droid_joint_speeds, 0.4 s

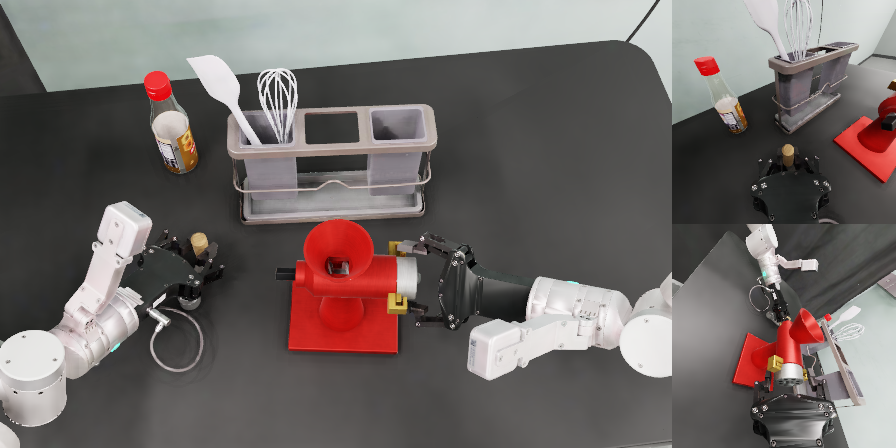R joints 9 46 -31 -99 -11 -18 28, 431 -83 111, 48 81 -35, 69 -11 71, 62. L joints -20 44 42 -79 -38 3 -17, 534 155 42, 70 -60 -38, -65 -76 0, 19. Camera 100 42 841, 49 -6 -87, -13 -99 0

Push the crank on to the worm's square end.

[-0.07, 0.11, 0.05, -0.03, 0.07, -0.06, -0.02, 0.12, 0.13, 0.03, -0.06, -0.21, -0.04, -0.05, 0.19, 1.00]
